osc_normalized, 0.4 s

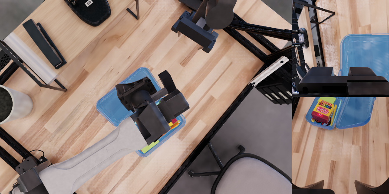R -83 -252 117, -6 53 -84, 99 11 -1, 74. L -9 22 142, 70 -27 -66, -64 15 -75, 5. Camera -113 19 723, 3 -5 -100, -76 -64 1

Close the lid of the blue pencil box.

[0.000, 0.000, 0.000, 0.000, 0.000, 0.000, -1.00, -0.011, 0.001, -0.012, 0.010, 0.003, -0.009, 1.00]
